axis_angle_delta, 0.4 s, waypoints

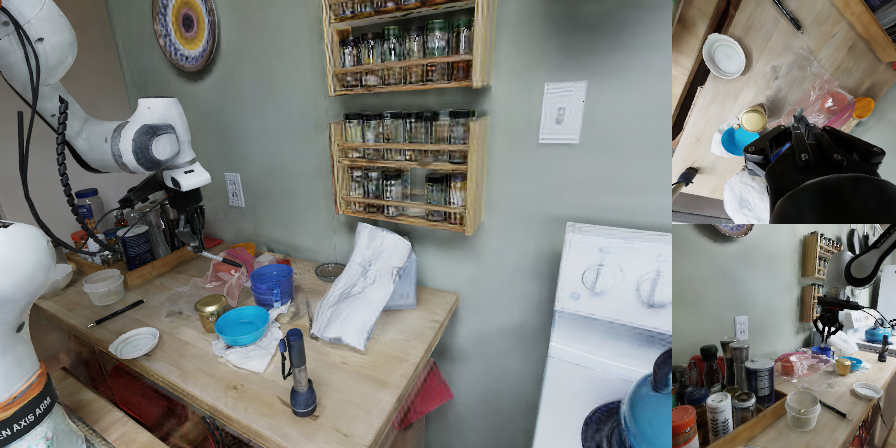R 433 125 163, 10 7 -99, 83 54 12, 10. Camera -68 -632 508, 77 54 -35, 55 -83 -8

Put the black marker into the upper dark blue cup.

position: 4.7 -6.7 2.7; rotation: 0.42 0.57 -0.71 14.9; gripper: 0.0
